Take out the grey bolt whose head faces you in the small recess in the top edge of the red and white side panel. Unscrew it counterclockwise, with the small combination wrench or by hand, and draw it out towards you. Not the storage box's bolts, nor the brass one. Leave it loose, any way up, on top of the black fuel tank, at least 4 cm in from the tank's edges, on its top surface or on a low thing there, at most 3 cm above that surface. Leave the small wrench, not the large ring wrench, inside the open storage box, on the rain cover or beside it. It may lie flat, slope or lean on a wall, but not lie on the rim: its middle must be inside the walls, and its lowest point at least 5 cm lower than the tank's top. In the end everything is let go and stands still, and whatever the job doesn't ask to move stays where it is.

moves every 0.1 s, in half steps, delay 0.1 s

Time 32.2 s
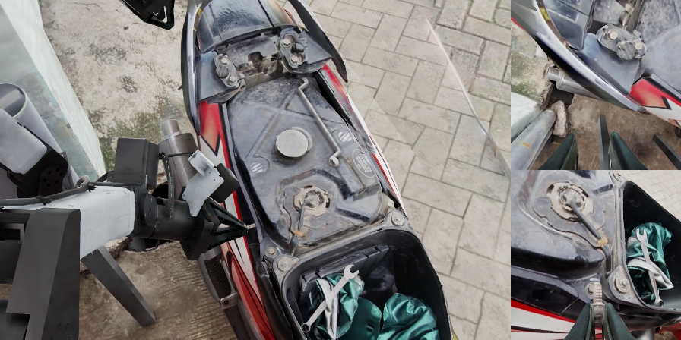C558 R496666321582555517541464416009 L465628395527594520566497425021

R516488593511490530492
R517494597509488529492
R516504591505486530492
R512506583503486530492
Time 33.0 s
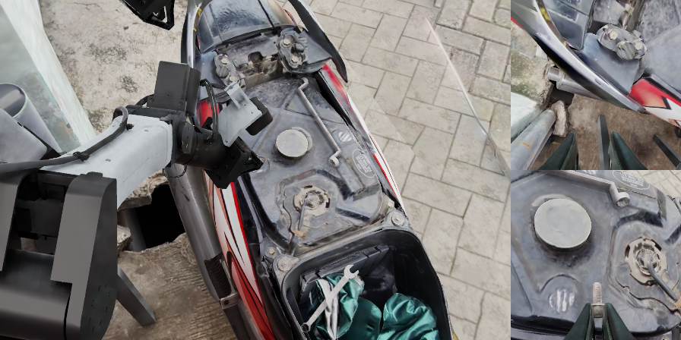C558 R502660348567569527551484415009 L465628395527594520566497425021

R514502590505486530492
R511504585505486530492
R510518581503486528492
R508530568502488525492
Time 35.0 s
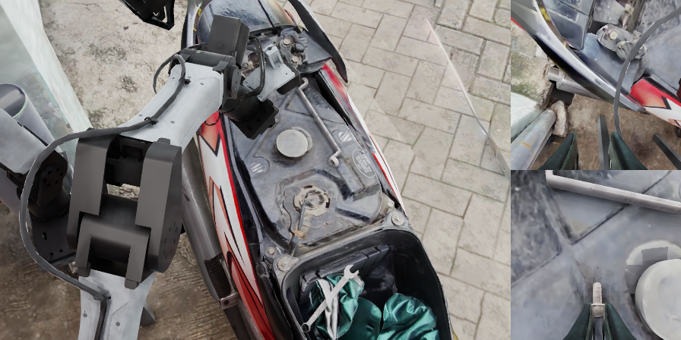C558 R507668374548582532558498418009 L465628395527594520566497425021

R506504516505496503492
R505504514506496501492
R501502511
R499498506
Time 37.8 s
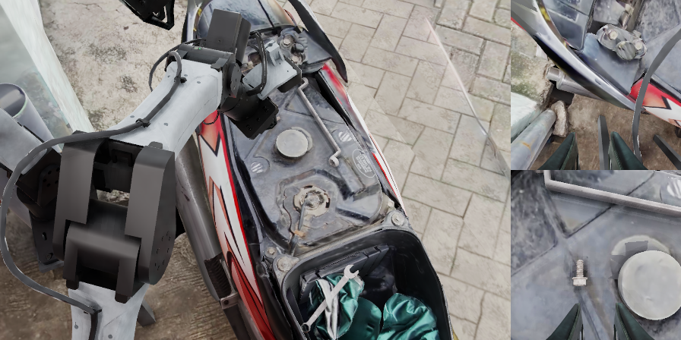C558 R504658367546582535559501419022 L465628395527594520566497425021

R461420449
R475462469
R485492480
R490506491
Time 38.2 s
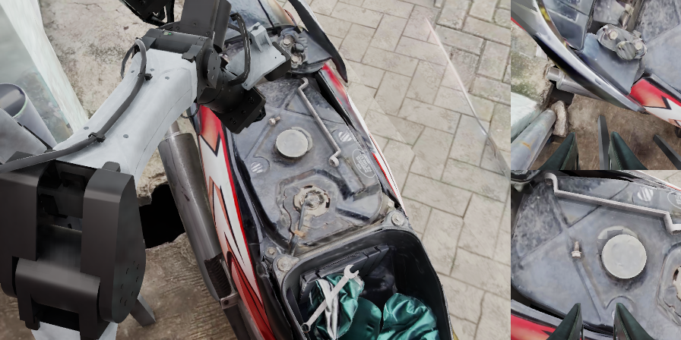C558 R501647362546581537559503419022 L465628395527594520566497425021

R489506495
R490504498
R492502500
R492502500
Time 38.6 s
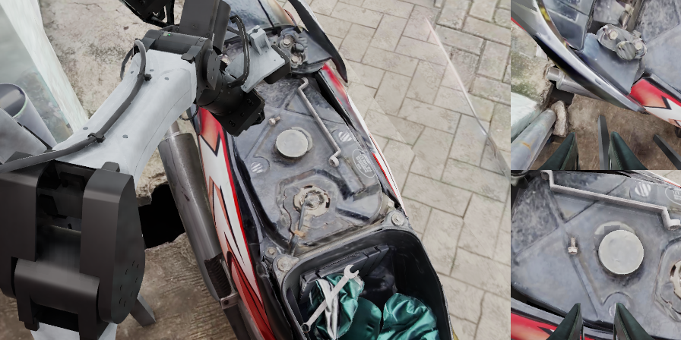C558 R500648361546581535559502419022 L465628395527594520566497425021

R496498501
hold
hold
hold
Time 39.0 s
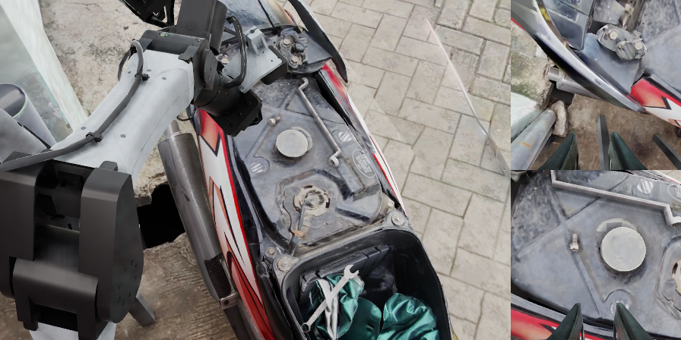C558 R500648361546581535559502419022 L465628395527594520566497425021

hold
hold
hold
hold
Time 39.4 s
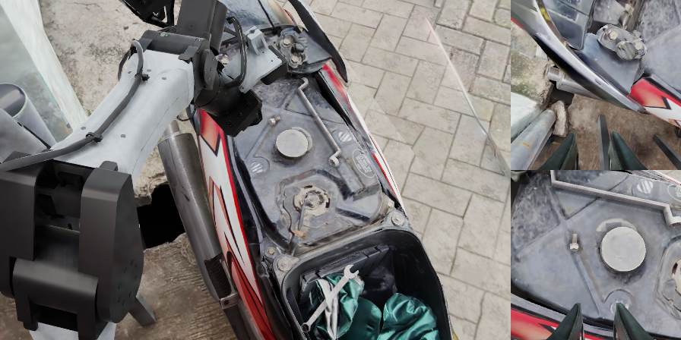C558 R500648361546581535559502419022 L465628395527594520566497425021

hold
hold
hold
hold
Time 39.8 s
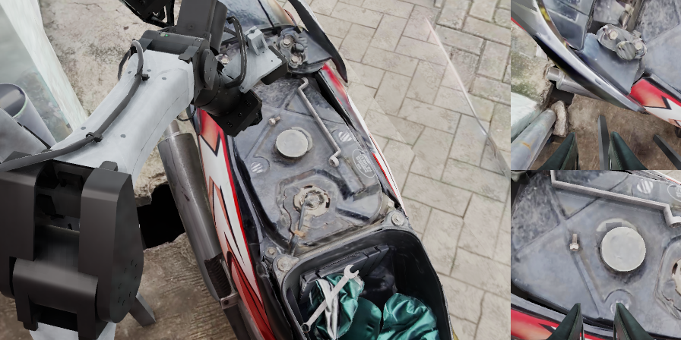C558 R500648361546581535559502419022 L465628395527594520566497425021

hold
hold
hold
hold
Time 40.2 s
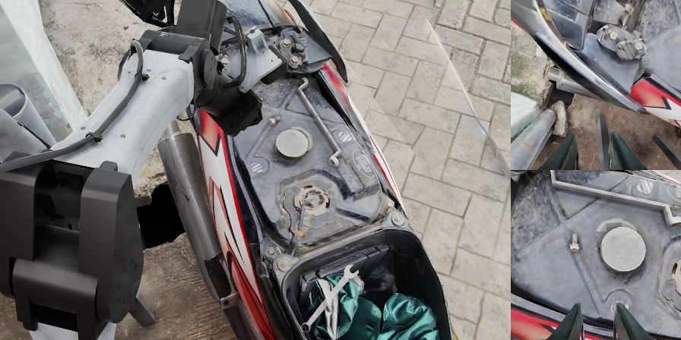C558 R500648361546581535559502419022 L465628395527594520566497425021

done
